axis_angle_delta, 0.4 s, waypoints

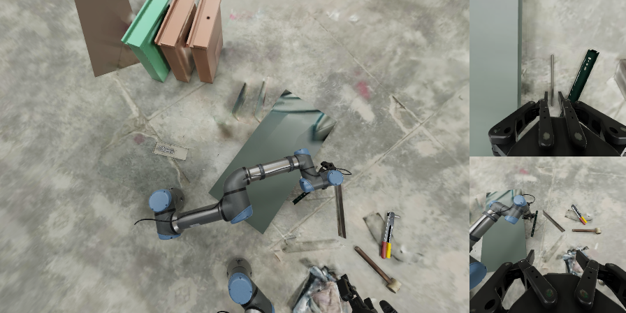R 368 -453 556, 46 -3 -89, -2 -100 2, 87. L 735 -251 29, 11 3 -99, 21 -98 0, 25. Camera 304 33 1230, 14 14 -98, 70 -71 0

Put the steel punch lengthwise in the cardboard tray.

right position: 0.0 0.0 0.0
left position: 0.0 0.0 -1.3; rotation: -0.18 0.98 -0.08 0.2; gripper: 0.0
